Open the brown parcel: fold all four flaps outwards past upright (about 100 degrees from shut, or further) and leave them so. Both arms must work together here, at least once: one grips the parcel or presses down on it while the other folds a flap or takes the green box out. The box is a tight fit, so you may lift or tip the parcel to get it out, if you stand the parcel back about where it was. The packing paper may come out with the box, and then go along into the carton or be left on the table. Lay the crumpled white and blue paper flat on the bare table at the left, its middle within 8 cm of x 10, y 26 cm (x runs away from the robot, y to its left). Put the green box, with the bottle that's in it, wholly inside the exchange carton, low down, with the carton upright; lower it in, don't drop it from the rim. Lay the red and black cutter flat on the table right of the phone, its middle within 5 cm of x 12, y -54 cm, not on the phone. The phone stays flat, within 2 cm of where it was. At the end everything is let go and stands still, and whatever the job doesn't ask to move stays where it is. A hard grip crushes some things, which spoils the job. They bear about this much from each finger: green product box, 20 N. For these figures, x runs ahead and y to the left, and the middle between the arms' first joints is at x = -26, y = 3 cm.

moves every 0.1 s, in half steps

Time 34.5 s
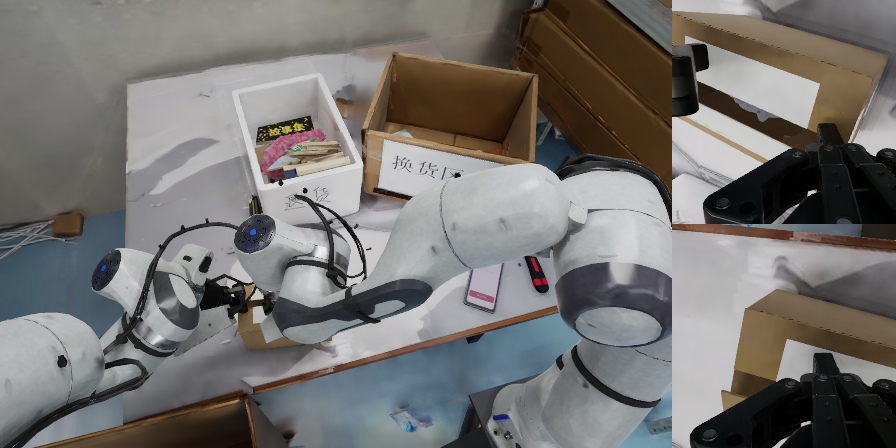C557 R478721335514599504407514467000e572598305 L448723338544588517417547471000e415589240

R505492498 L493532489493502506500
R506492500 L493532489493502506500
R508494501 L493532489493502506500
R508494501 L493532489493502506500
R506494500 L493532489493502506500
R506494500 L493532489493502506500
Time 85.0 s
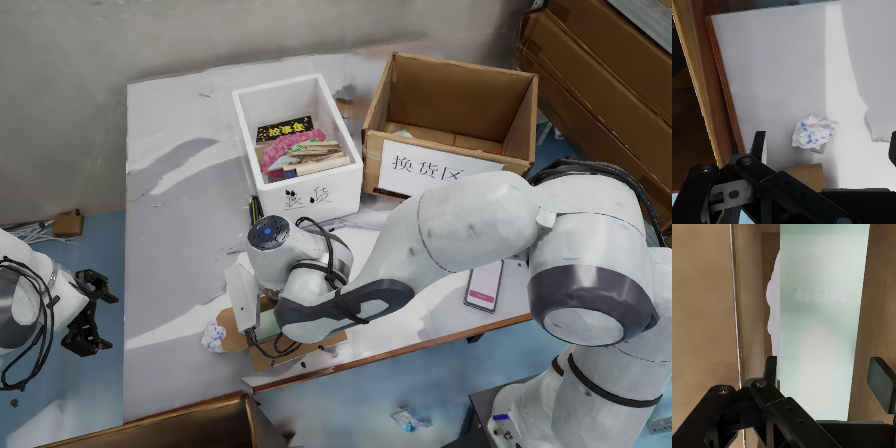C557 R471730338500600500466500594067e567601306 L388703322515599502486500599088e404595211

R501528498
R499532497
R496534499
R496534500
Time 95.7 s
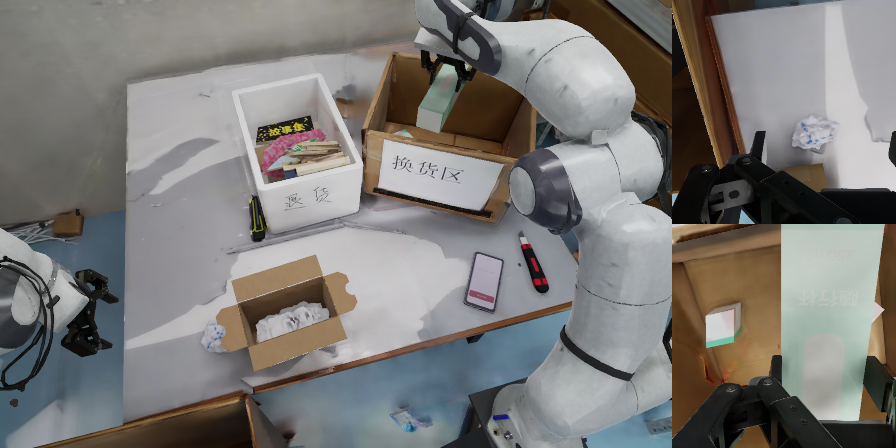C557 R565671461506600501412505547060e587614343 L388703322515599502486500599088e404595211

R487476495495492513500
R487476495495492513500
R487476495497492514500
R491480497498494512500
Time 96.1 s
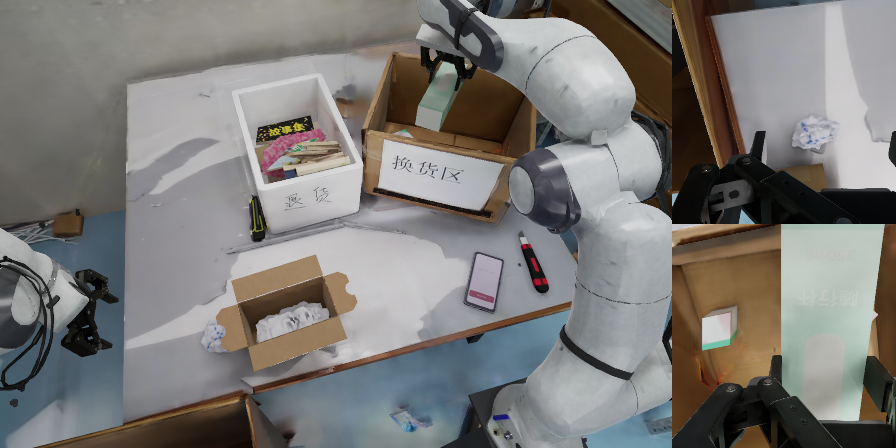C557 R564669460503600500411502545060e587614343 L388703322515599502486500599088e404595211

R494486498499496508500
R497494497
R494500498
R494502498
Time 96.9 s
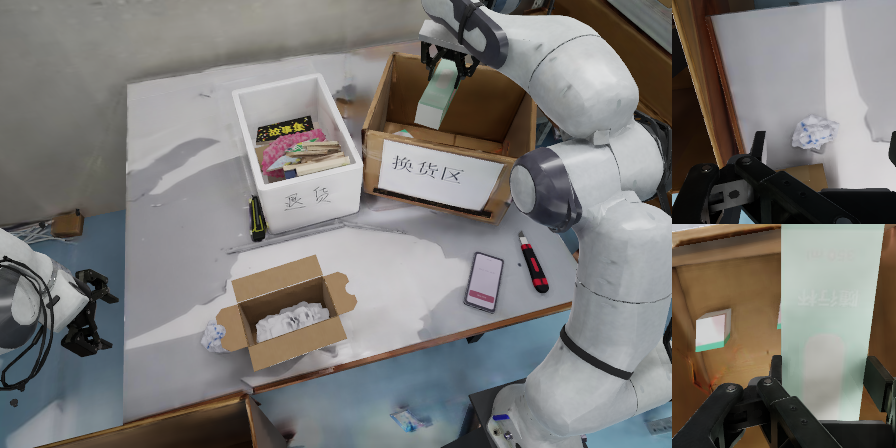C557 R563668460500600499410500543060e588614344 L388703322515599502486500599088e404595211

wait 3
R539522497
R578542497
R608564495501502498500
R626572487
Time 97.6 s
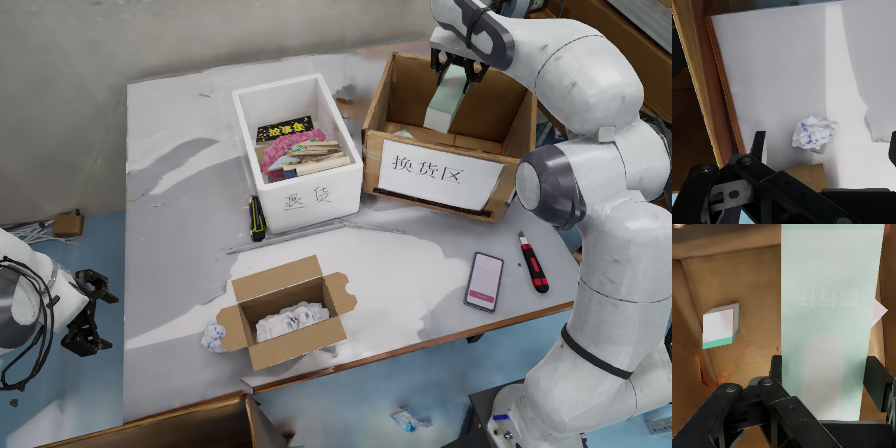C557 R573675462500600499411500545060e590614344 L388703322515599502486500599088e404595211

R612580479501502498500
R593584474
R559596473
R537608475
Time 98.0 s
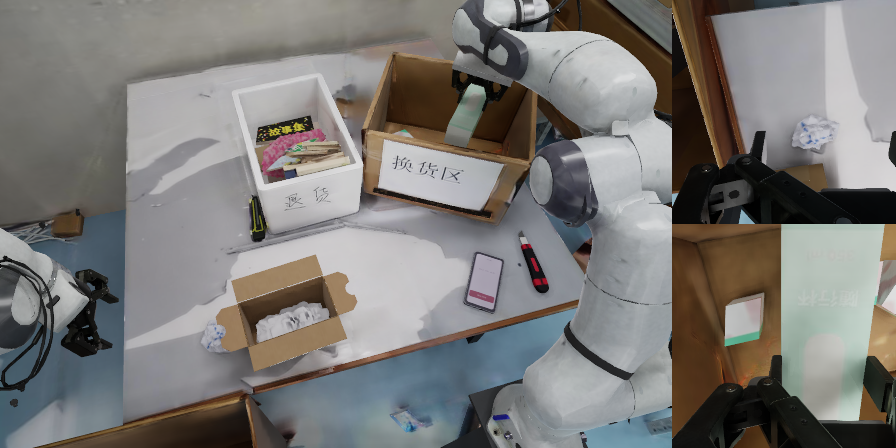C557 R587690462500600499411501546060e594612343 L388703322515599502486500599088e404595211

R519620477
R509628480
R505630487
R501630492
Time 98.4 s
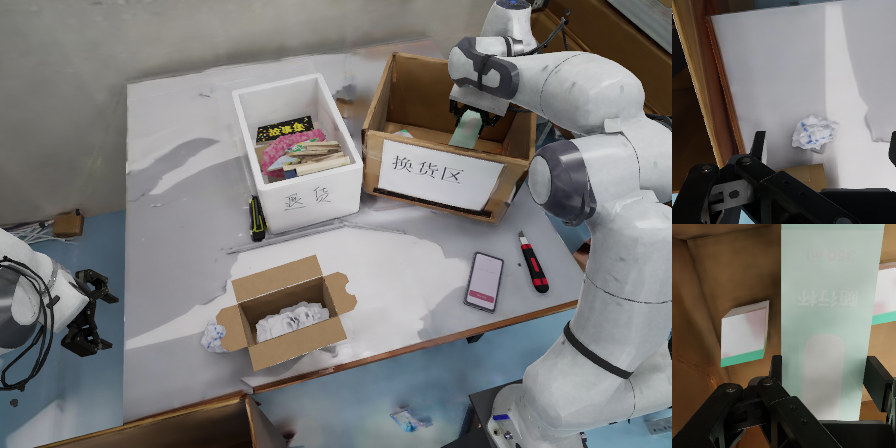C557 R589709460501600499412501547060e594614344 L388703322515599502486500599088e404595211

R498626495
R499620497
R499614497
R499610497
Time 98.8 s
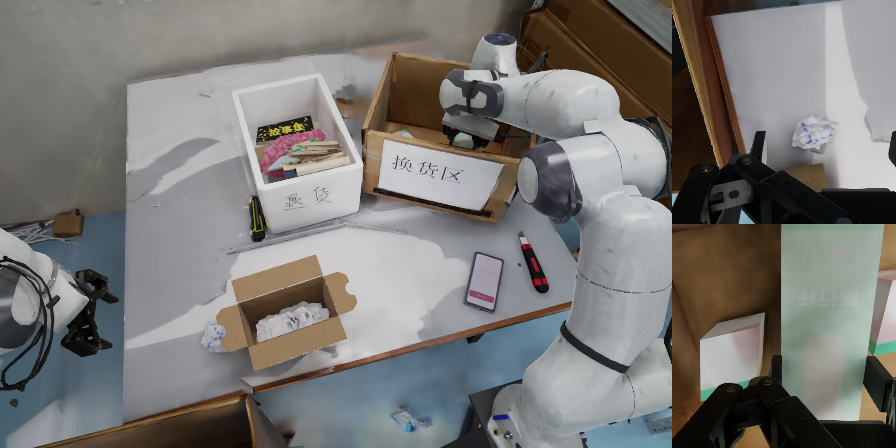C557 R589728460501600499412502547060e593619349 L388703322515599502486500599088e404595211

R499588497
R499570497
R499544497
R499526497
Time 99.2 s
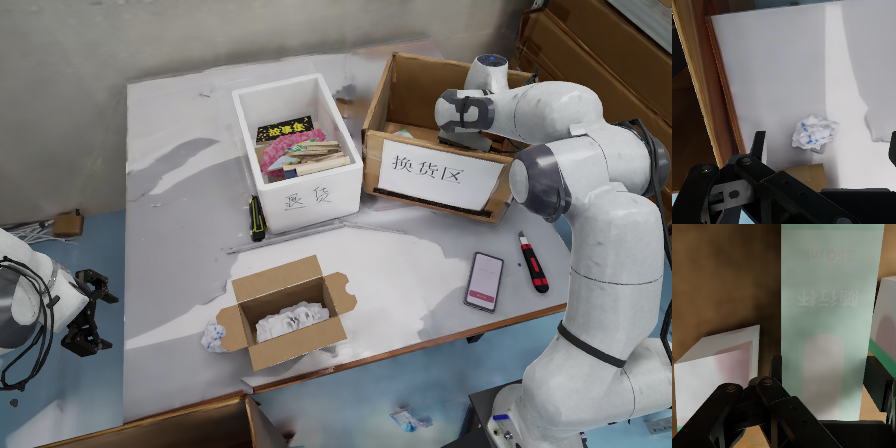C557 R589740460502600499412502547060e593623352 L388703322515599502486500599088e404595211

R499510497
R499502497
R499502497501496503509
R499502497501496503509
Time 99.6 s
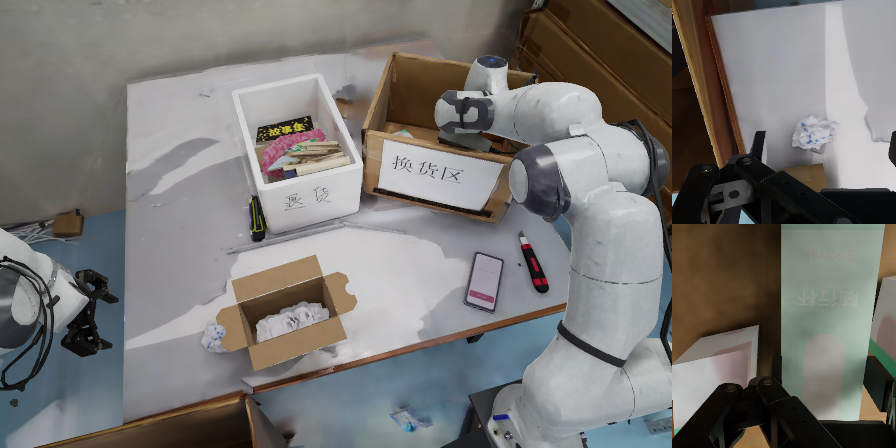C557 R589740461501600499411501546064e593624352 L388703322515599502486500599088e404595211

R500502496501496503509
R500504494
R499504491
R499502491
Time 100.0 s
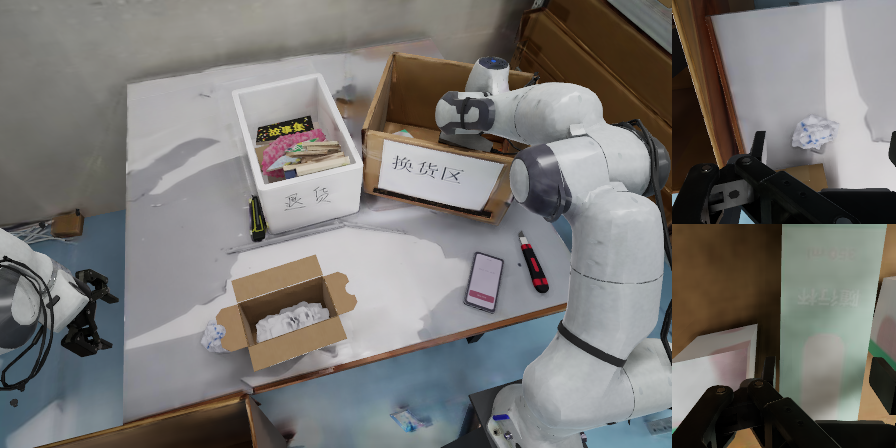C557 R589741461500600500411500545069e593624352 L388703322515599502486500599088e404595211

R498498493
R500496496
R501494498
R501494498
R501494498
R501496496
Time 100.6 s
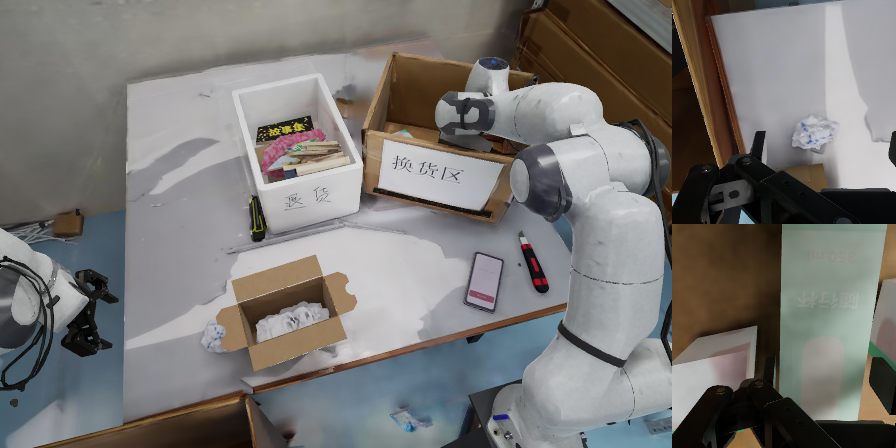C557 R589741460500600500411500545069e593623352 L388703322515599502486500599088e404595211

hold
hold
hold
hold
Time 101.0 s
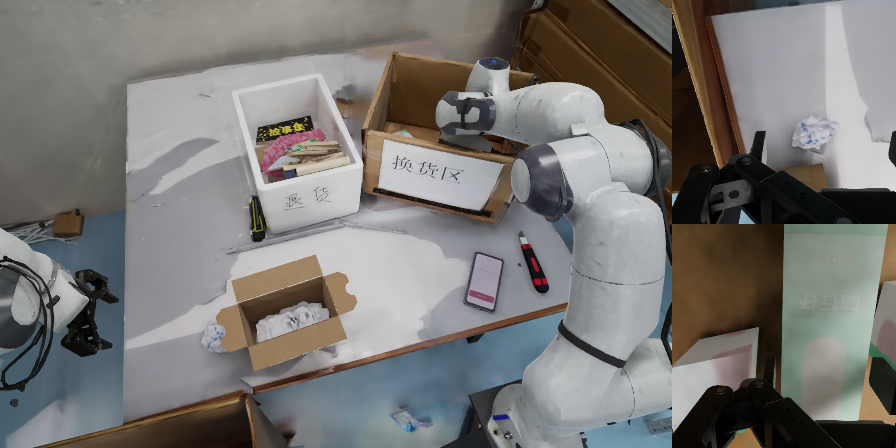C557 R589740460500600499411500545069e593622352 L388703322515599502486500599088e404595211

hold
R499480502
R499458502
R498416499
R500382496
R500358494
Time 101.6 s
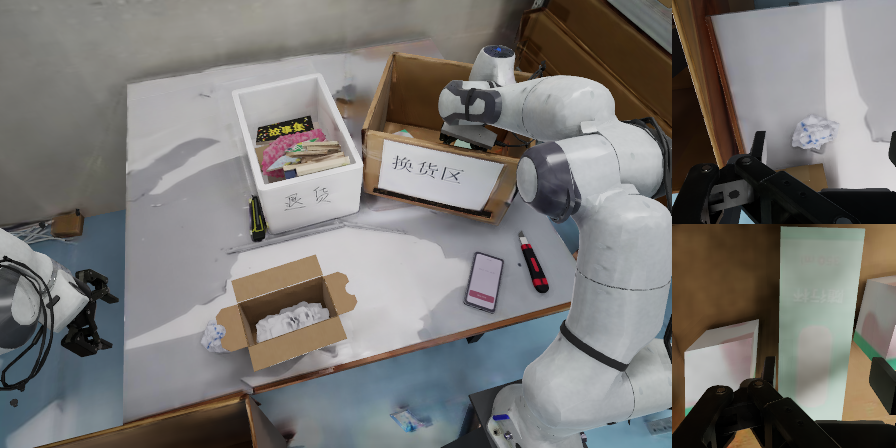C557 R588730460499600500411499545069e594618348 L388703322515599502486500599088e404595211

R501348492
R505350493
R506356496498502495500
R509362499498502493500
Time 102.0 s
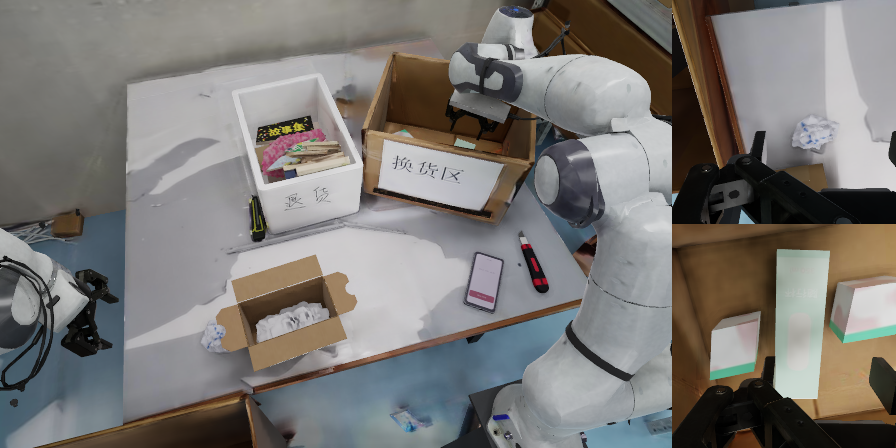C557 R586706458496600500410497544069e595611341 L388703322515599502486500599088e404595211

R510364502499502491500
R511368500499504491500
R508370495500504489500
R501384475498504489500
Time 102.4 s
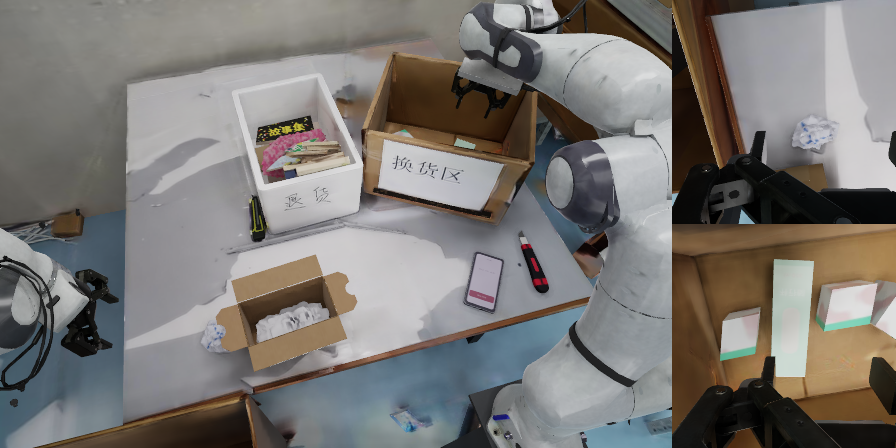C557 R585685456495600500410495543069e596606336 L388703322515599502486500599088e404595211

R491396454499506487500
R475412429499506487500
R464422408500506487500
R475452425500506487500
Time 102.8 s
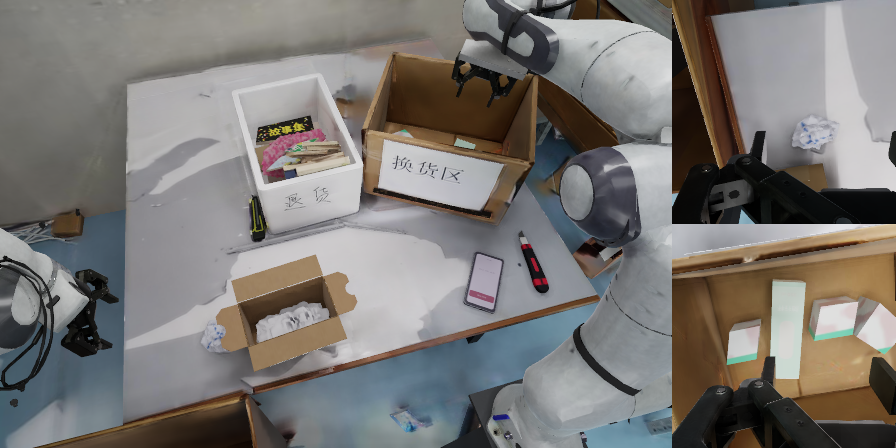C557 R580671447495600499410496543069e596601328 L388703322515599502486500599088e404595211

R493476449500506487500
R512496474500506487500
R519508494499508487500
R519512505500508487500
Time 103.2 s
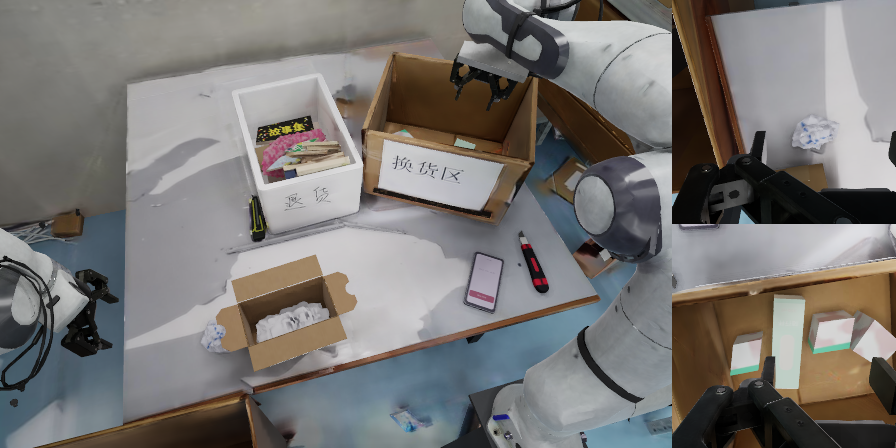C557 R578668441496600499410497543069e597598322 L388703322515599502486500599088e404595211

R518508509500508487500
R511504510501506492500
R505502510502504494500
R500502511
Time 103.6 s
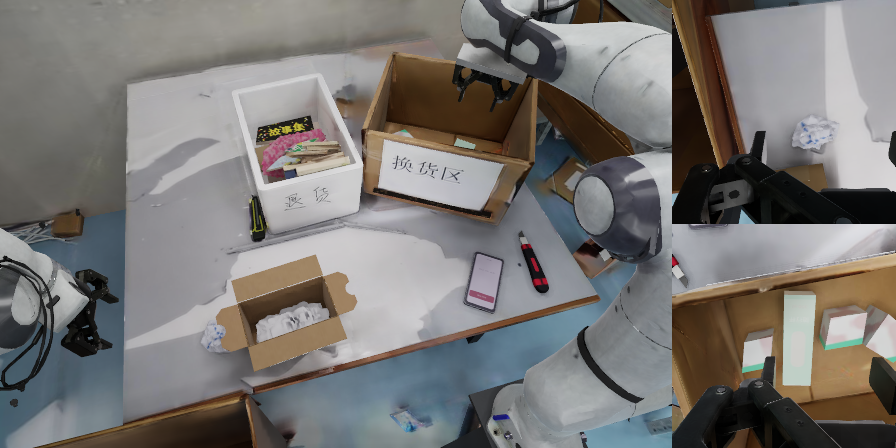C557 R580669441500600499411500545069e597598322 L388703322515599502486500599088e404595211

R498502510
R499502508
R502500507
R502498507
